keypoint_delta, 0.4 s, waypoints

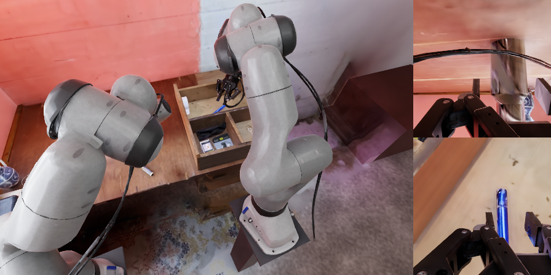R 73 790 849, -41 79 -45, -73 0 68, 39. L -436 808 596, -81 57 -11, 13 -1 -99, 62. Camera 857, 0 79 61, 100 0 0

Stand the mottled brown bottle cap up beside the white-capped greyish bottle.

R500500500504500497497500503 L461317498562566520582571512
